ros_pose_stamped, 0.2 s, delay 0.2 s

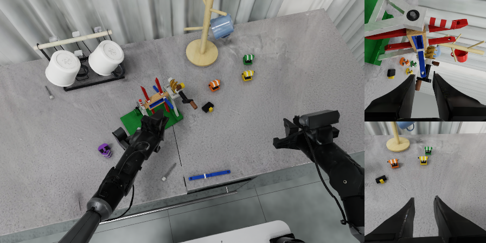R 327 -337 177, 82 1 -58, 1 -100 0, 27. L 435 5 133, 79 -60 -16, 24 5 97, 24. Camera 141 -2 759, 39 -7 -92, -20 -98 -1
right_pose: {position: {x: 0.3273, y: -0.3369, z: 0.1770}, orientation: {x: -0.888, y: -0.003, z: -0.461, w: 0.003}}
right_gripper: {position: 0.0271}
left_pose: {position: {x: 0.4349, y: 0.0045, z: 0.1333}, orientation: {x: 0.649, y: 0.402, z: 0.232, w: 0.603}}
left_gripper: {position: 0.0240}

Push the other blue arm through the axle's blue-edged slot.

right_gripper: {position: 0.0272}
left_pose: {position: {x: 0.4048, y: -0.0012, z: 0.1418}, orientation: {x: 0.701, y: 0.244, z: 0.279, w: 0.609}}
left_gripper: {position: 0.0252}
